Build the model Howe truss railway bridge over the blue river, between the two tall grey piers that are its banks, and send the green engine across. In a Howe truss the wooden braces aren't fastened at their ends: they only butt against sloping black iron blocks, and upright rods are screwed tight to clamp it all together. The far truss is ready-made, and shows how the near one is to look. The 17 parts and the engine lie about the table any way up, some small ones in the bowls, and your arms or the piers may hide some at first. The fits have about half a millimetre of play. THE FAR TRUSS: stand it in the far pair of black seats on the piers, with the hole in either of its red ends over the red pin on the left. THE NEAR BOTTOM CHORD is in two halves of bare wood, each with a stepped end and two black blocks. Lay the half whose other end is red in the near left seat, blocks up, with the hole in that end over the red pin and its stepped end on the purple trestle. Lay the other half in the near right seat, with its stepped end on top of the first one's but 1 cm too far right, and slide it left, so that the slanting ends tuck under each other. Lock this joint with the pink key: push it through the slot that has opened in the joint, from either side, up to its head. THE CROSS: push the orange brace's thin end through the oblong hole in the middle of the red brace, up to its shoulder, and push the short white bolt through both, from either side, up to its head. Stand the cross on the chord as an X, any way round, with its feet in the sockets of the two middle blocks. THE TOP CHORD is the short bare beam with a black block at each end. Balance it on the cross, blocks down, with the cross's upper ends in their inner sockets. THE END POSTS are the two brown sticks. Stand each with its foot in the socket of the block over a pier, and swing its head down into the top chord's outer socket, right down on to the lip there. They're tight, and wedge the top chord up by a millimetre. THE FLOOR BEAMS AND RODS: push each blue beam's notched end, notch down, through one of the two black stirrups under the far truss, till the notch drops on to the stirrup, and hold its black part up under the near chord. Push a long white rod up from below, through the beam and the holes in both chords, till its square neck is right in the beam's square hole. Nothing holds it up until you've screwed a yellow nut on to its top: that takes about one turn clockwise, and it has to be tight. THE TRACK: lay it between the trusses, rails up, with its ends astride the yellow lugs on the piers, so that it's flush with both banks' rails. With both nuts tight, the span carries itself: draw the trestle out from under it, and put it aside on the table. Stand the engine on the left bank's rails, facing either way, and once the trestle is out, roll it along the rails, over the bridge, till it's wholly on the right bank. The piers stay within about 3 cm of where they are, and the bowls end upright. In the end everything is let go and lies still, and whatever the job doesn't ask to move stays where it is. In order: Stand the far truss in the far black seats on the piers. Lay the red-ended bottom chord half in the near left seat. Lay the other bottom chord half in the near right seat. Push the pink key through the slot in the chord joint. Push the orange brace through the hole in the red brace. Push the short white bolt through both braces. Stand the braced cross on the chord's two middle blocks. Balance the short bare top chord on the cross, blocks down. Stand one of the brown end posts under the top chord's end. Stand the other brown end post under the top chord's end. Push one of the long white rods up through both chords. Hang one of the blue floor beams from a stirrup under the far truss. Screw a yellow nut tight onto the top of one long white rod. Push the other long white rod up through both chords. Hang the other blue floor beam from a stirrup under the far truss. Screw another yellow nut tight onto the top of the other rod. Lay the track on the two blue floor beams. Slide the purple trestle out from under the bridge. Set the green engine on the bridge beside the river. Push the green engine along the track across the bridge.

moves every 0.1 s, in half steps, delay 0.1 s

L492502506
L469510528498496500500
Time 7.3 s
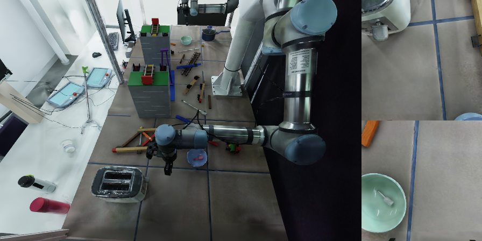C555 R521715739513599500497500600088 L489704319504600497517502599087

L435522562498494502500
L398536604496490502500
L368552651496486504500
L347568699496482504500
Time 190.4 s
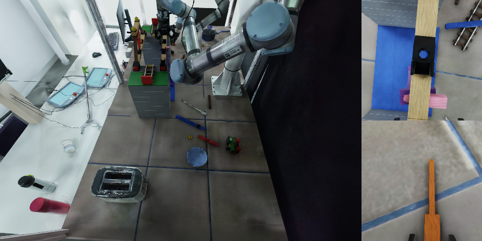C555 R478753702469594515544501590035 L474655525500600499599500511072

R500498500500500500465
R500498498500500500480
R500498498500500500480
R500498498500500500480
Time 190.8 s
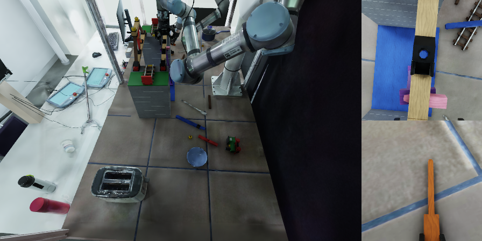C555 R478752702469594515544500590020 L474655525500600499599500511072

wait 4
R500490502
R500478502
R500478502
R500468502
R500464502
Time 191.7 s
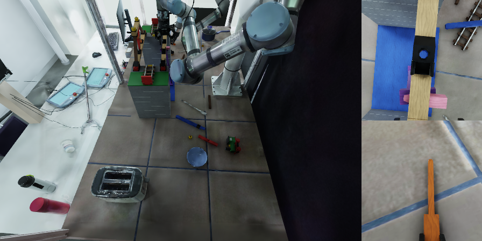C555 R478750702469594515544500590020 L474655525500600499599500511072

R500458502
R500454502
R500458500
R498458500
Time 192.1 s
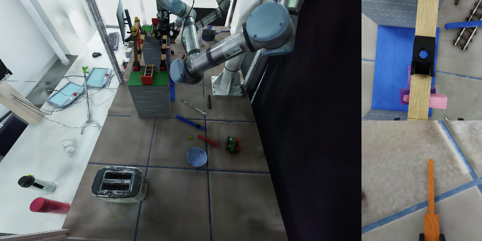C555 R478746702469594515544500590020 L474655525500600499599500511072

R498456500
R498454502
R500456502
R500466502
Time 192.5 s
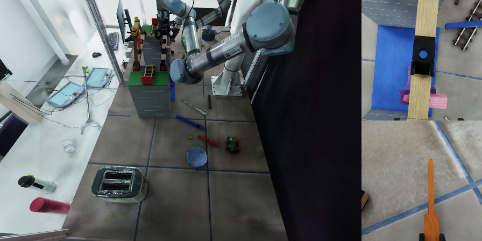C555 R478740702469594515544500590020 L474655525500600499599500511072

R500478502
R500488500
R500494500
hold
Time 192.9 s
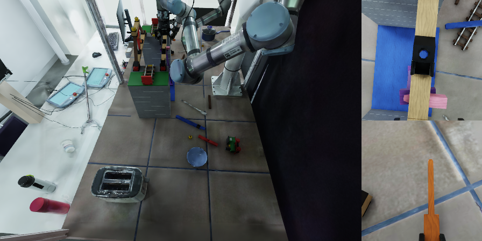C555 R478738702469594515544500590020 L474655525500600499599500511072

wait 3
L502498498500504502500
L503494488498512506500
L505486476495524510500
L510478457491538517500
L513470441485550525500
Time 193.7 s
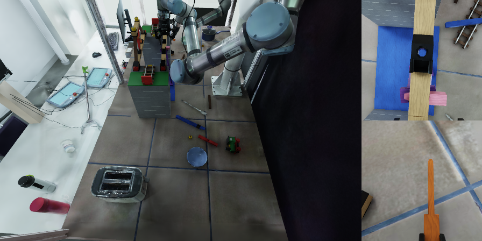C555 R478738702469594515544500590020 L474653524497600499600503505072

L516458425480564531500
L517448409474574535500
L518436395468584538500
L518426383462588540500
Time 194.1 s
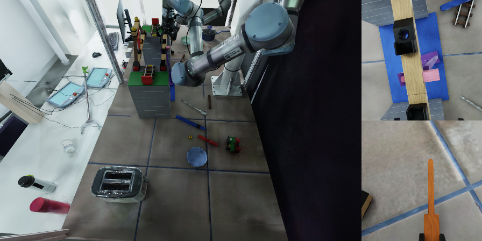C555 R478738702469594515544500590020 L476648514482598493596516477072

L519418375458592542500
L519410369454590543500
L519406365450588541500
L519404367448582539500
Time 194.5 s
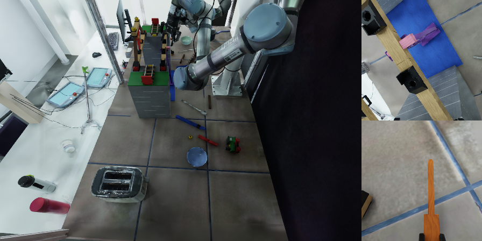C555 R478738702469594515544500590020 L478639501464592488580524444072

L519406371448574537500
L519412381450566533500
L516422395455556528500
L515436413463544524500
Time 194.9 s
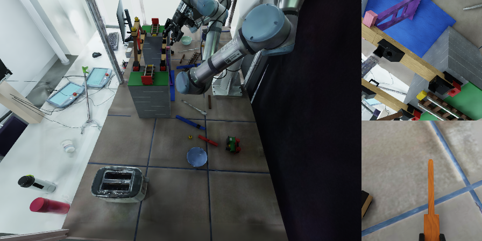C555 R478738702469594515544500590020 L480628486445582484554519418072

L510454435473532518500
L508470458483520511500
L505482476488512507500
L503492488494506502500
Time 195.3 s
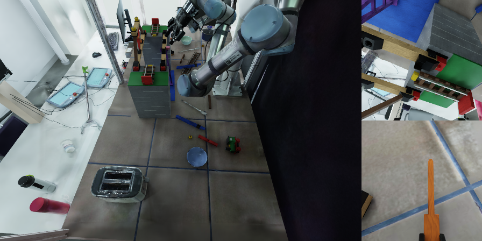C555 R478738702469594515544500590020 L481622477436575483539512409072

L502496494
hold
hold
hold
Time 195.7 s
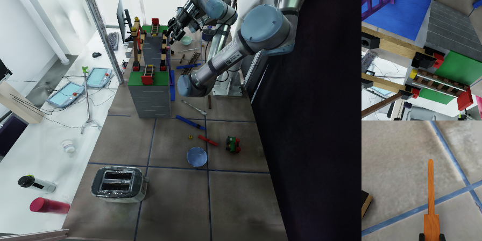C555 R478738702469594515544500590020 L481621476435574483537511408072

L500508496498500498500
L501528490494504492500
L505562480485508483500
L510602465476514471500
L515644449468520458500
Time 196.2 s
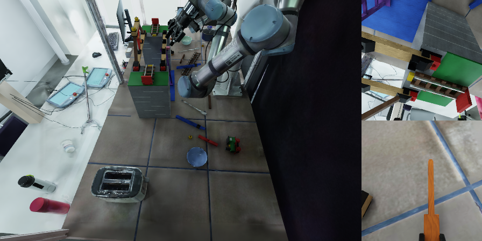C555 R478738702469594515544500590020 L482624475437576481536507407072

L526682430461526444500
L539712410456532432500
L554736387454536420500
L545686405464530436500
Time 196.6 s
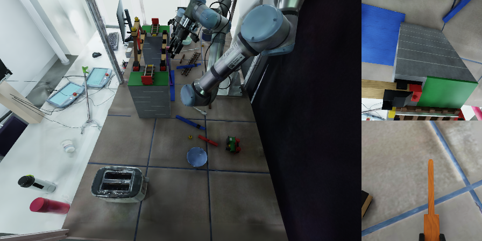C555 R478738702469594515544500590020 L485648466455585473523482404072

L560694389468532430500
L575700370472532423500
L598718344473536411500
L581672371480528429500
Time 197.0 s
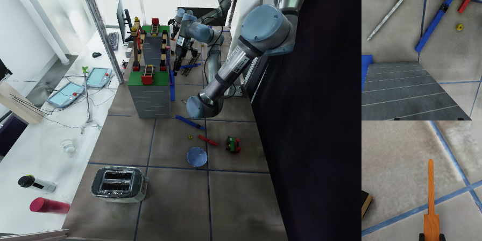C555 R478738702469594515544500590020 L493672452479591465501464407072

L598674356486528423500
L614670344492528420500
L593632375494522436500
L610634358498522430500
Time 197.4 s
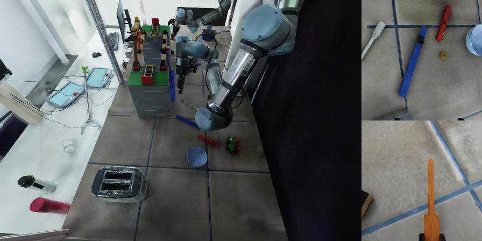C555 R478738702469594515544500590020 L505694434504592460477462410072

L622628347504520428500
L639628334508520421500
L649620328514516421500
L647606334518514427500
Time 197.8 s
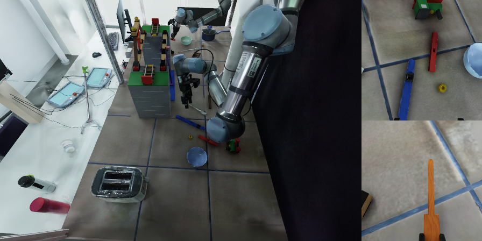C555 R478738702469594515544500590020 L518707418525588460461471412072

L640586348520510435500
L623568369521506445500
L600550394518504457500
L574534424514502469500
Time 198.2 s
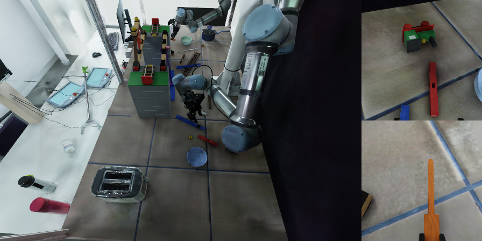C555 R478738702469594515544500590020 L535718400547580464451490413072

L547520451509500481500
L527512473505500490500
L513506485502500494500
L504504492
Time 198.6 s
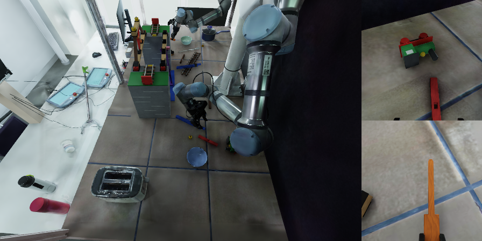C555 R478738702469594515544500590019 L542721392555577468450499413072

L502502496
hold
hold
hold
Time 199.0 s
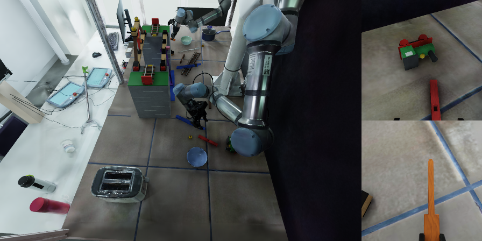C555 R478738702469594515544500590019 L543722392556576467450500413072

hold
L482520501
L446564501
L414604499
L406614497
L426592496
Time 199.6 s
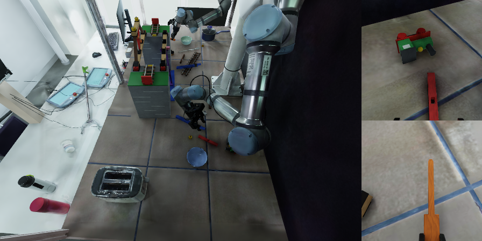C555 R478738702469594515544500590019 L538728392556576468450500413072

L450560497
L472532498
L486516499
L494506498
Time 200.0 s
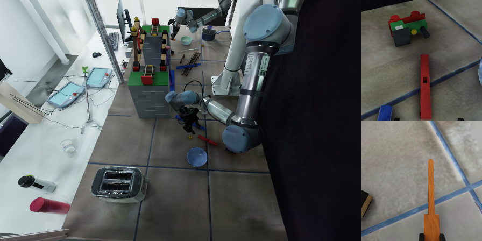C555 R478738702469594515544500590019 L530737391556576468450500413072

L498504500
L498502500
hold
hold
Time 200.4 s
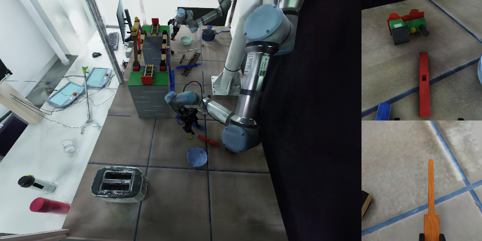C555 R478738702469594515544500590019 L530737391556576467450500413072

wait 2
L510504495504500506470
L520508491507500512470
L527514486511500519470
L535516484513500523490
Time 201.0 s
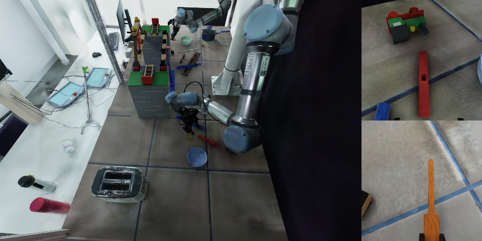C555 R478738702469594515544500590019 L531738391554578469450500413056

L535518484515500525486
L537518484515500525500
L539520484515500525500
L539518484515500525500
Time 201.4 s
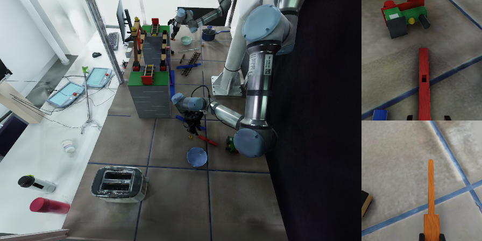C555 R478738702469594515544500590019 L534740389546585473450500413041

L539520482515500525500
L539520482515500525500
L535518484513500523500
L531522486511500519500
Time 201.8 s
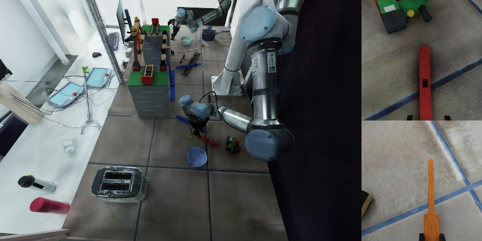C555 R478738702469594515544500590019 L539743386537591479450500413041

L529528488509500514500
L525534489507500512500
L523540489504500508500
L521544487
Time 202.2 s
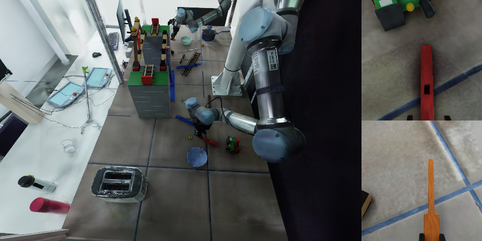C555 R478738702469594515544500590019 L542746385530594482450500413041

L516536491
L514532491
L512528493
L510522493
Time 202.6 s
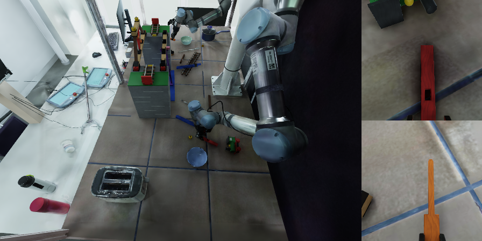C555 R478738702469594515544500590019 L544750384528594483450500413041

L508514496
L504508496
L504504498
L502502498
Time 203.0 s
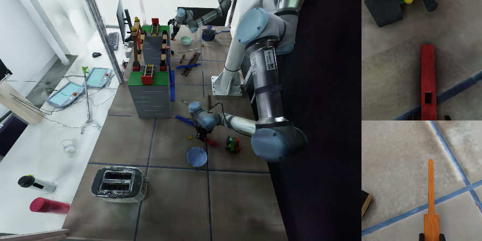C555 R478738702469594515544500590019 L545752384528594483450500413041

hold
L502502498500500498460
L502502498500500498460
L502500500500500498460
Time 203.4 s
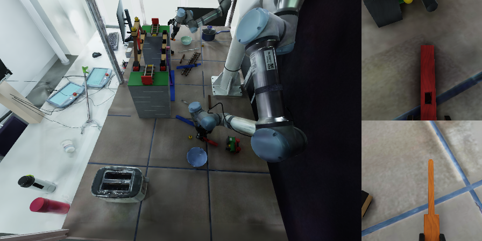C555 R478738702469594515544500590019 L545753383529594483450500413041

hold
L498500502500500500474
L498500502500500500480
L498500502500500502480
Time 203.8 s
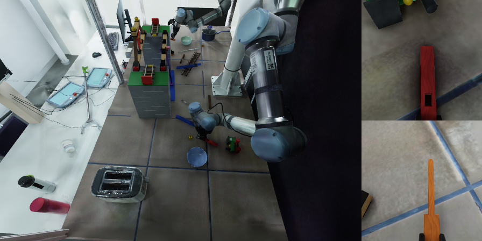C555 R478738702469594515544500590019 L545753383529594483450500413020

L498500500500500502480
hold
hold
hold
hold
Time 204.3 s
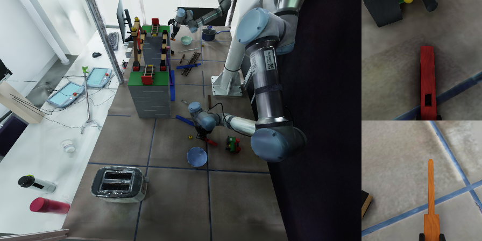C555 R478738702469594515544500590019 L545753384528594483450500413020

L502488500
L502476500
L502476500
L500468500
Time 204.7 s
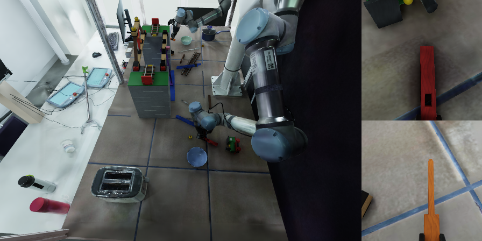C555 R478738702469594515544500590019 L545751383528594483450499413020

L500462500
L500458500
L500454500
L500458500
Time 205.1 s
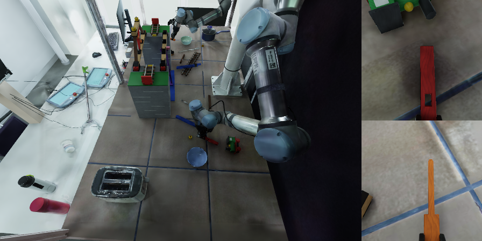C555 R478738702469594515544500590019 L545747383528594483450499413020

L500458500
L500456500
L500454500
L500456500
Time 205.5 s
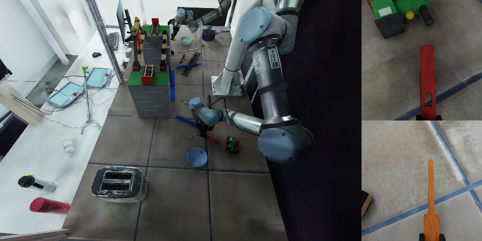C555 R478738702469594515544500590019 L545743383528594483450499413020

L500466500
L500478500
L500488500
L500494500
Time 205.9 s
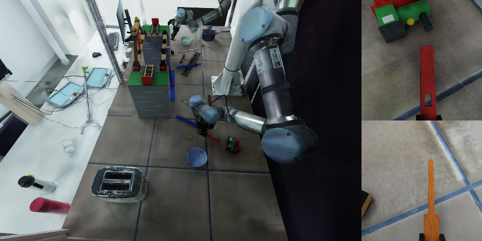C555 R478738702469594515544500590019 L545738383528594483450499413020

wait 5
L496500506502502500490
L489500517508512502490
L480502535516526507490
L467502558527546513490
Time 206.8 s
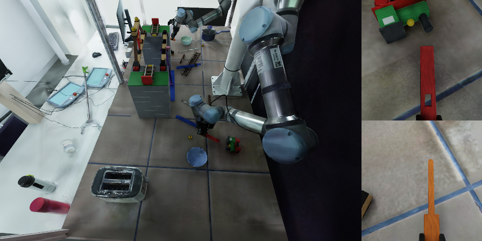C555 R478738702469594515544500590019 L544738384528595484448501415020

L454500583535564520490
L444494609544582528490
L437484636552598535490
L433470660556610543490
